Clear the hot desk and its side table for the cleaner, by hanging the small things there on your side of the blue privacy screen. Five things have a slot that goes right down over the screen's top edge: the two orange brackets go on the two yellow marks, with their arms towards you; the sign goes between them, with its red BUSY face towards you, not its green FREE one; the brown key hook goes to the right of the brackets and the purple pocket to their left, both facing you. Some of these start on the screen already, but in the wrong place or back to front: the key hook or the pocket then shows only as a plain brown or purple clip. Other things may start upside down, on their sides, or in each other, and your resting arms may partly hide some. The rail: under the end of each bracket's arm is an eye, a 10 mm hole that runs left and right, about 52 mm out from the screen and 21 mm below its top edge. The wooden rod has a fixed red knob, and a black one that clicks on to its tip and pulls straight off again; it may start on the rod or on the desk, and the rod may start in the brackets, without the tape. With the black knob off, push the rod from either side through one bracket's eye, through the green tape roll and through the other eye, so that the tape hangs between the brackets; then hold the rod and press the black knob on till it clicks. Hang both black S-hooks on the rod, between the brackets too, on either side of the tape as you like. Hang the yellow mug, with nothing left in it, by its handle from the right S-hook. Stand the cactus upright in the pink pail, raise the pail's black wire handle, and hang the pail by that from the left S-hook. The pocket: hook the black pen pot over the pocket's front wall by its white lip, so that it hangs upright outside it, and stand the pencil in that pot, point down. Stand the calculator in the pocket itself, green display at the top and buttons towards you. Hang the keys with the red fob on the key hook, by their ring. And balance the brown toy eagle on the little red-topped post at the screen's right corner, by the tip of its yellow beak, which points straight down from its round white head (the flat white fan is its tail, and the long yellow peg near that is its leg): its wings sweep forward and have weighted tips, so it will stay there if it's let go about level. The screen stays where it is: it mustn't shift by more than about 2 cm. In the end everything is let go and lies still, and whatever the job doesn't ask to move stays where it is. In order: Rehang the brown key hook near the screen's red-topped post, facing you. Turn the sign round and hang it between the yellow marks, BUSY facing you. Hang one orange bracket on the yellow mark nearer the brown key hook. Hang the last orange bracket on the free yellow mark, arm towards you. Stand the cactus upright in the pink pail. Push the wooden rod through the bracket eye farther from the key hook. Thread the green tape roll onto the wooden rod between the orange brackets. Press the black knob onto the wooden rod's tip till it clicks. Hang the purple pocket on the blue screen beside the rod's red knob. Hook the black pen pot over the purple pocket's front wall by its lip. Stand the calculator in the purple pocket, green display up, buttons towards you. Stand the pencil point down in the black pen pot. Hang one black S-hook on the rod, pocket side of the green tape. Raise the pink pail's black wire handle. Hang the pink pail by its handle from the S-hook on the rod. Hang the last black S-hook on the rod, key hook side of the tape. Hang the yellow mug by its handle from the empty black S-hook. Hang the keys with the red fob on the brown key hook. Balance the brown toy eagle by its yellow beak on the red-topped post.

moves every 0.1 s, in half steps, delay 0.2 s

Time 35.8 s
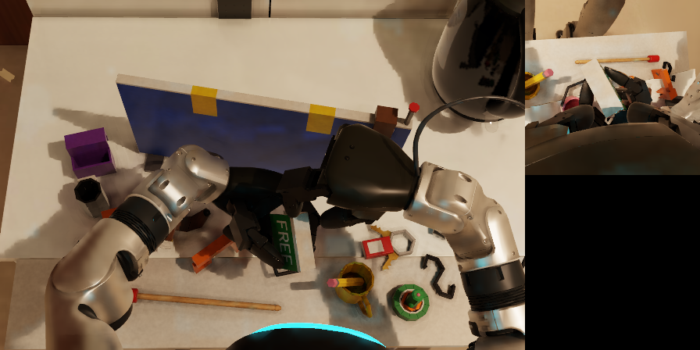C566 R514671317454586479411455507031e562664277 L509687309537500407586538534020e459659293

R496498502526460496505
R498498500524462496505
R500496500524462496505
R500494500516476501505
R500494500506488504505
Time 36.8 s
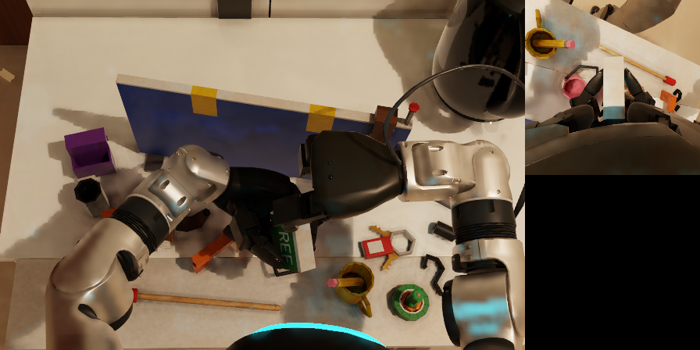C566 R514673317468593484413464465031e555655287 L509687309537500407586538534020e459659293

R496488502500500506505
R498494500
hold
hold
hold
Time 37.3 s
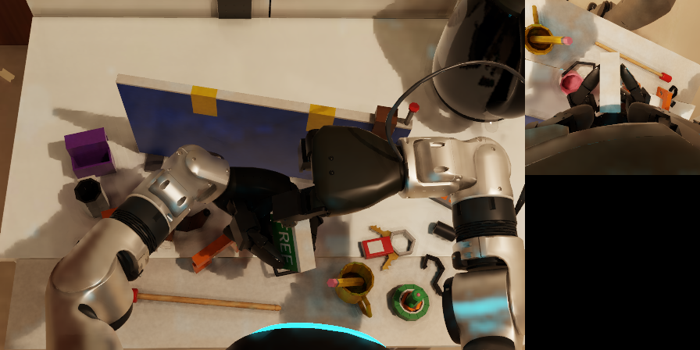C566 R513671317465592485414462465032e555654288 L509687309537500407586538534020e459659293

hold
R498512500498498502500
R496520498494498504500
R500530498494498500500
R502530498492498501500
R502522498
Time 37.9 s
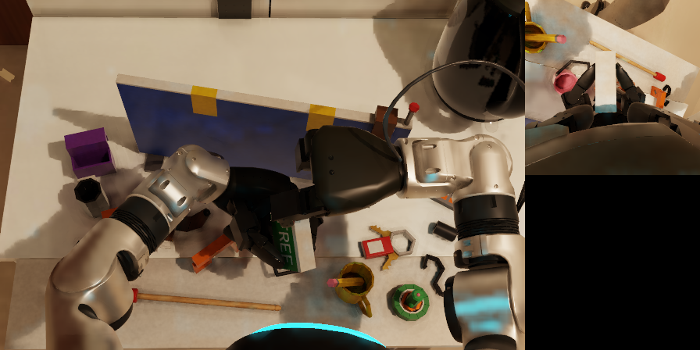C566 R512673317461591483416458465032e555654288 L509687309537500407586538534020e459659293

R502520498
R500520498
R500522498e508496497
R500522498e510494497
R500518498500500496475
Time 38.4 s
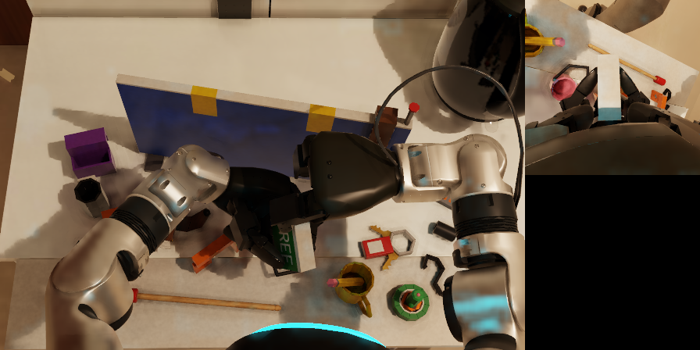C566 R512675317461590481417456465032e555653288 L509687309537500407586538534020e459659293

R494506498500498500475
R498502500500498500484
R502502500500500500492
R502502500500500500492
R502502500500500500492
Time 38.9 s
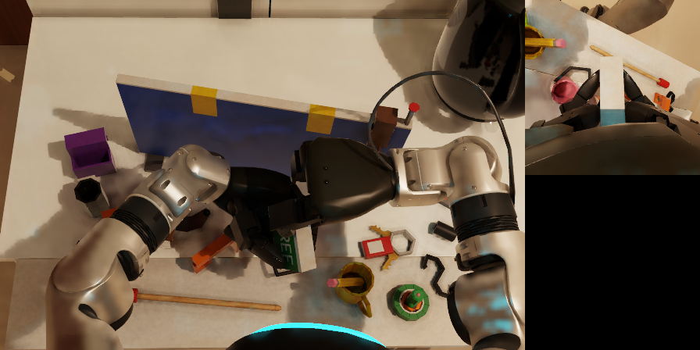C566 R512678316462590480417457465020e556653288 L509687309536500407586537534020e459659293

hold
hold
hold
hold
L500500500500500500518
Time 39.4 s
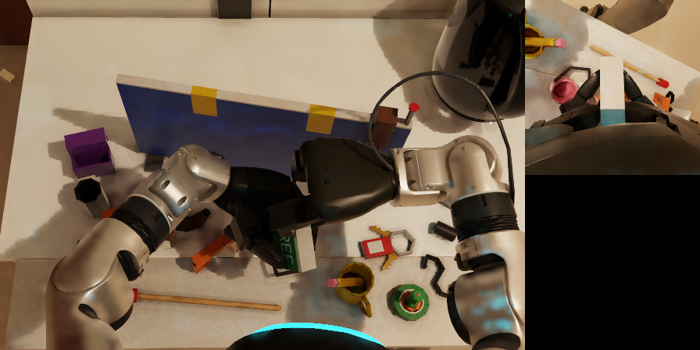C566 R512678316462590480417457465020e556653288 L509687309536500407586537534020e459659293

L500500500500500500518
L498500500500500500511
L498500500500498500509
L500500500500498500507
L500500500500500500506
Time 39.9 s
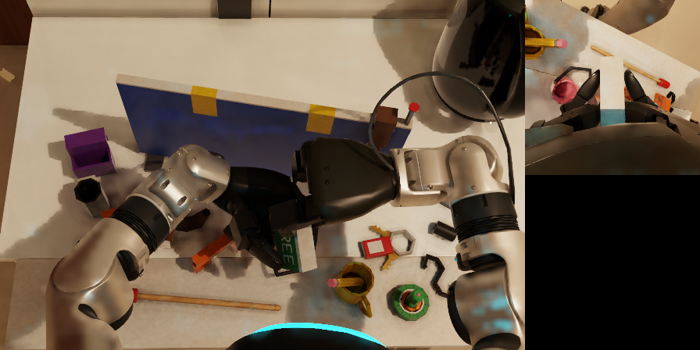C566 R512678316462590480417457465020e556653288 L509686309536500407586537534026e459659293

L500500500500500500506
L500500500500500500505
L500500504500500500505
L497500510500500500505
L495500516500500500505
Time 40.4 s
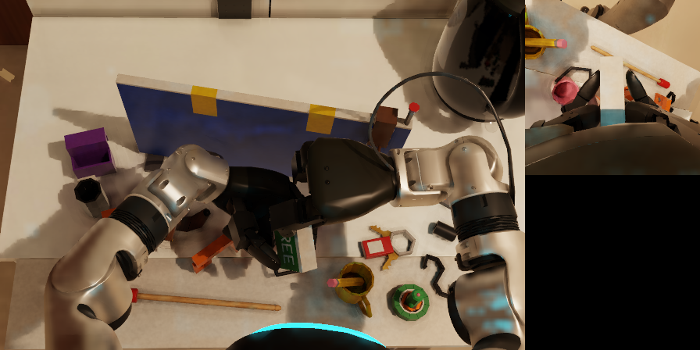C566 R512678316462590480417457465020e556653288 L509687309537500407586538534027e459659294

L493500519502500500505
L493500517502500500505
Re510488501 L491502517502500502505
Re510486501 L493500517502500502505
L493502517502502502505
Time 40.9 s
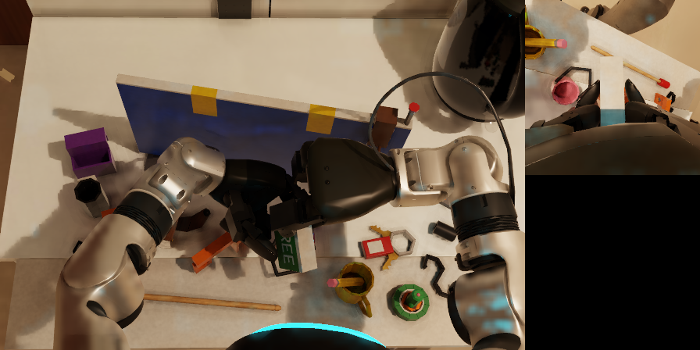C566 R512678317462591480416458465020e557652288 L508686312537499407586537534028e463659295

R496498498 L487502517502500502505
R498496502 L485502515
R497488514492520501490 L477502516504498504500
R496482526484540499490 L475502514506498504500
R495468540478558502490e534510475 L467502512508496503500
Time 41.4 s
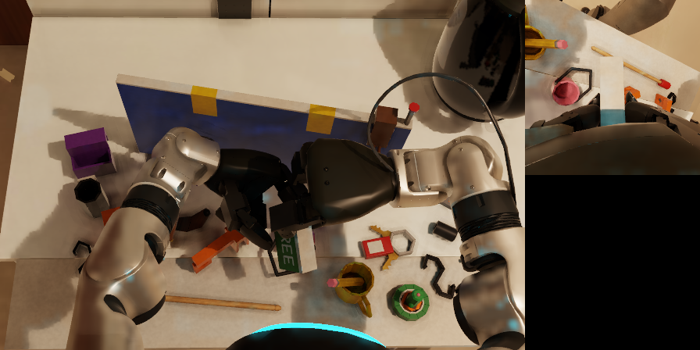C566 R512678317463591480416458466020e558651288 L506686315538499407586536535028e467658296

R496460550476564502490e538502475 L465502511508496503500
R492460553470568500490 L469502508508496501500e476500498
R490460553468570502490 L476504506508496501500
R490454553470568504490 L482502503510496501500
R492454555472568502490 L486502503510496501500
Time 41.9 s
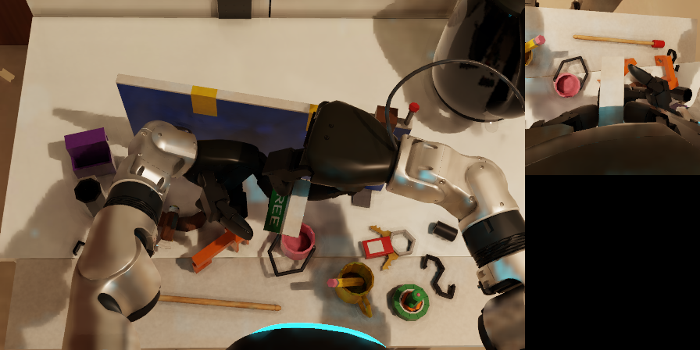C566 R511671327456588484411458516020e563653284 L500686318542504410585533541029e464657296

R496456554472568502490 L490500503508496501500
R496458552474566502490 L492500503508494499500
R498464548478560502490 L490500503508492499500
R499468542480556499490 L492500503510492499500
R505474540482554497490 L494496502510494499500
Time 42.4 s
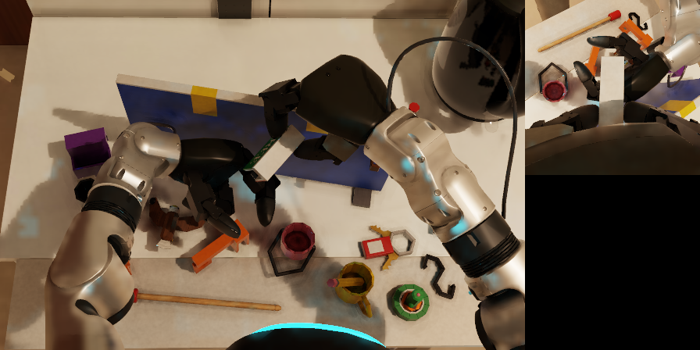C566 R509663336449585488427464559020e562652285 L497686319546510412583531547029e458657294

R505478538484552495490 L492496503510492499500
R509486539484554495490 L490496503512490497500
R509488539481558493490 L486496503516486497500
R513494541479566494490 L482494503522484496500
R515496539477570494490 L480492503524482494500
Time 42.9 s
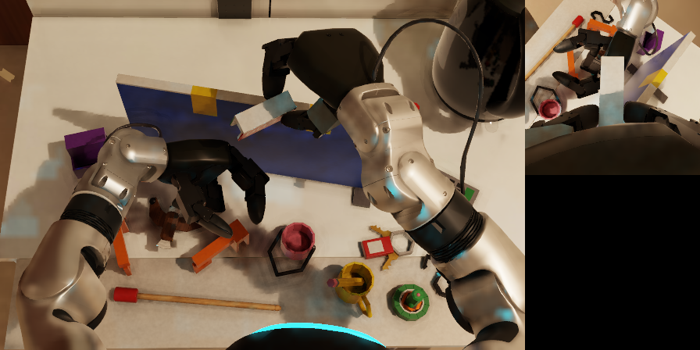C566 R507658343445583493454476585020e554648291 L494686319552516416580527554029e451658291

R519506535477570494490 L470486500535474491500
R520510531479568492490 L460482499545464491500
R524516522483562491490 L451476492557454490500
R525520518485560491490 L451466488567452487500
R525512514493540490490 L447458484573448487496
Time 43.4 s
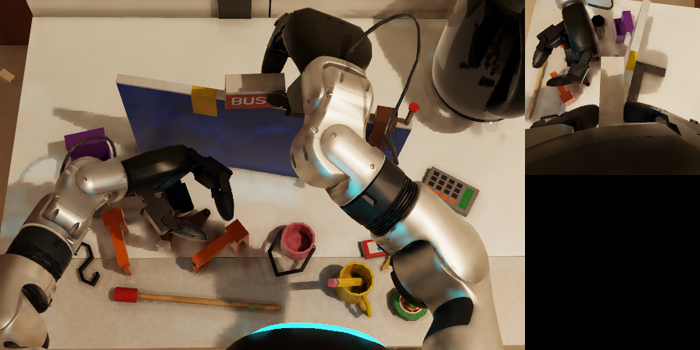C566 R504658347445583501498498600020e539640295 L484686318572535439562507578029e437656279

R519502511499520490490 L448458480575448488500
R523494510505510492490 L441446460561462489500
R515492509507506491490 L426436443550474492500
R513492507507504491490 L448438444530486498500
R513492507507504491490 L484442447518498497500
